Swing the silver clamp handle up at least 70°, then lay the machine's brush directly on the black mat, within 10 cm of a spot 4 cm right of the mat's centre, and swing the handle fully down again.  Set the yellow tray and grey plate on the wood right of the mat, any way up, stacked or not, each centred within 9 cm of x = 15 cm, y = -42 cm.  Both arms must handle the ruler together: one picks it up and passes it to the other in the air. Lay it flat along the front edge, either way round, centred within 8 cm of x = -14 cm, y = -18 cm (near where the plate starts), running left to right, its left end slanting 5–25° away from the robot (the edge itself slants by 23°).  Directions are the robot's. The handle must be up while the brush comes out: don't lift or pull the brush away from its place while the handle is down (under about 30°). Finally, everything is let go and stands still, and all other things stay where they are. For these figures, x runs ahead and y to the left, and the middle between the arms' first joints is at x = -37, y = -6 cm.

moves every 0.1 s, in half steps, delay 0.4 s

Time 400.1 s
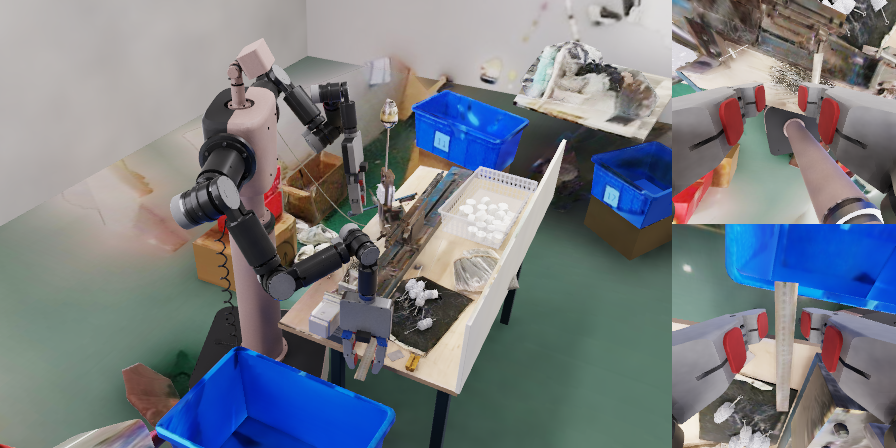C535 R521836554500600500405500530054e464748543 L521786693512598484476488404053e498732744

R500504500
R499504502
R499504502
R500506500 L500498500500500500506
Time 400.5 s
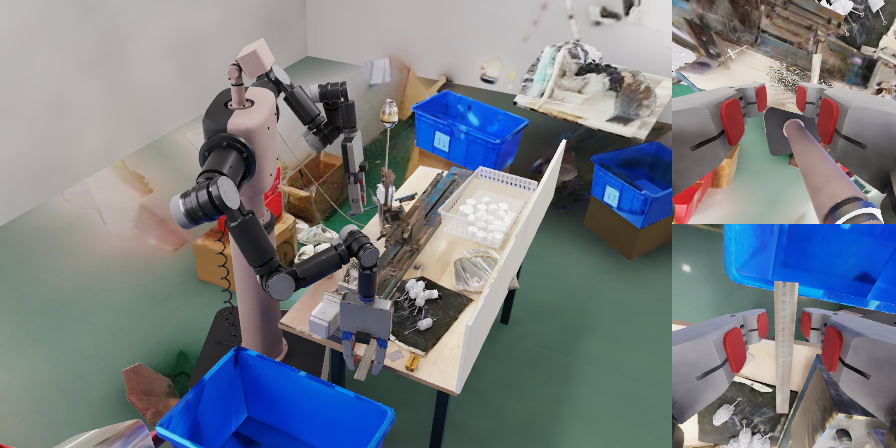C535 R521837554500600500405500530054e463748543 L521785693513598483476487404056e498732744

R500506500
R498506499
hold
R500502500
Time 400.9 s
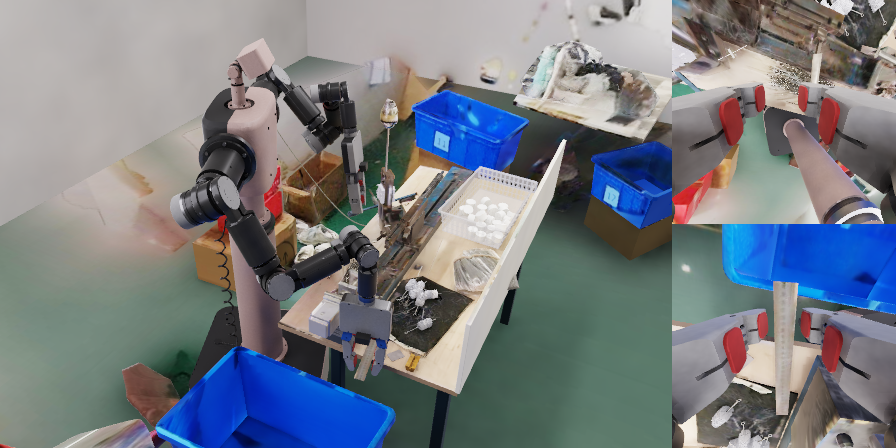C535 R521838554500600500405500530054e463749544 L521785693513598483476487404050e498733744

R500504500
R499506502
R499506502 L500500500500500500506
R500506500
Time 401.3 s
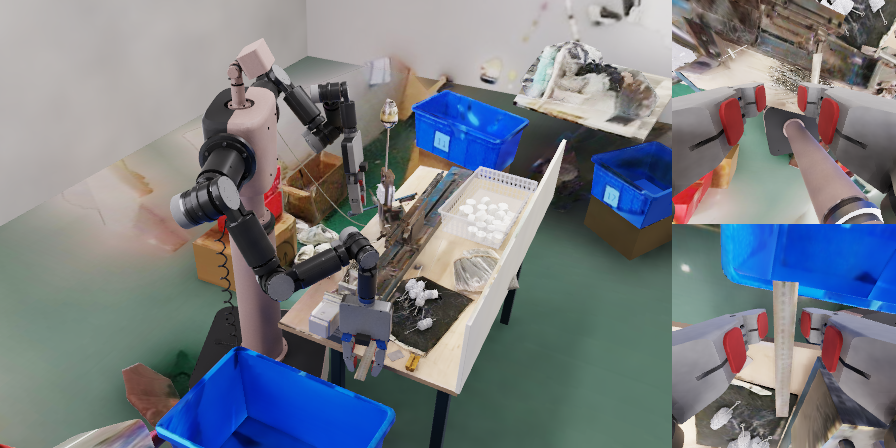C535 R521838554500600500405500530054e463749544 L521785693513598484476487404055e498733744

R498506499
hold
R500502500
R502504501 L500500500500500500507
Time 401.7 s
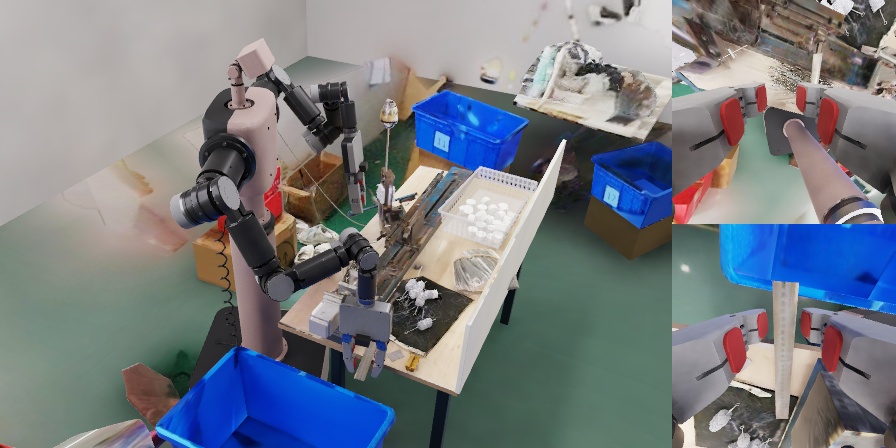C535 R521839554500600500405500531054e463749544 L521785693513598484476487404055e498733744

R500506500
R498506499
R498506499
R500506500
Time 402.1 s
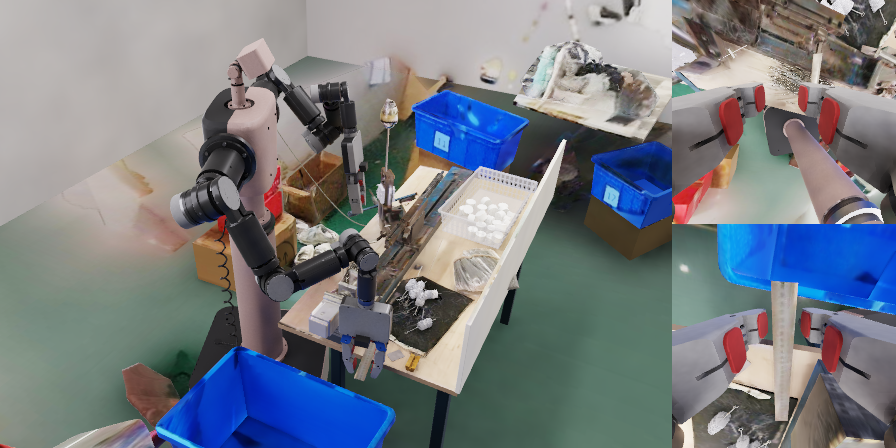C535 R521840554500600500405500531054e462749544 L521785693513598484476487404050e498733744

L500500500500500500505
hold
L500500500500500500506
hold
